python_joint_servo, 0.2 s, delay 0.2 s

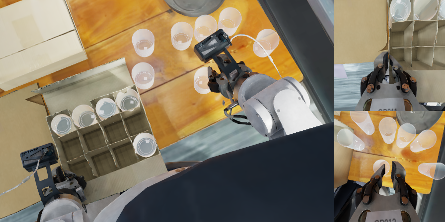R joints -101 -74 68 -105 -80 -4 53, 382 -80 96, 54 34 -77, 50 -87 -3, 15. L joints 146 -95 -87 -118 87 11 -32, 171 271 72, 51 15 -85, 28 -96 0, 2. Camera 114 49 1115, 17 -1 -98, -8 -100 0
right.servo_j([-1.770, -1.297, 1.190, -1.840, -1.402, -0.074, 0.931])
right.gripper.move(0.015)
left.servo_j([2.545, -1.654, -1.527, -2.057, 1.517, 0.191, -0.553])
left.gripper.move(0.002)

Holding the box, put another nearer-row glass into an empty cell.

right.servo_j([-1.765, -1.306, 1.182, -1.753, -1.409, -0.081, 0.854])
right.gripper.move(0.000)
left.gripper.move(0.000)
